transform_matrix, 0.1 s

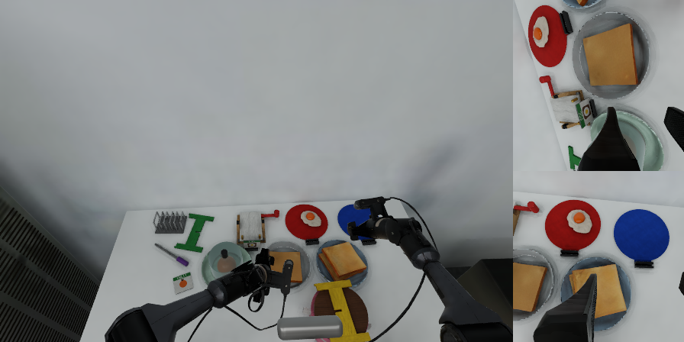R 369 -290 206, 56 3 -82, 10 -99 3, 90. L 266 30 142, 44 -22 -87, -84 24 -48, 55. Camera -101 59 959, 70 -2 -71, -5 -100 -2
right matrix: 0.819 0.101 0.565 0.369 0.102 -0.994 0.029 -0.290 0.564 0.034 -0.825 0.206; gripper: 0.090
left matrix: -0.316 -0.842 0.438 0.266 -0.945 0.238 -0.224 0.030 0.084 -0.484 -0.871 0.142; gripper: 0.055

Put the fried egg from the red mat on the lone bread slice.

right matrix: 0.835 0.170 0.523 0.402 0.164 -0.985 0.058 -0.269 0.524 0.038 -0.851 0.183; gripper: 0.089
left matrix: -0.181 -0.870 0.459 0.269 -0.976 0.102 -0.192 0.050 0.120 -0.483 -0.867 0.149; gripper: 0.054
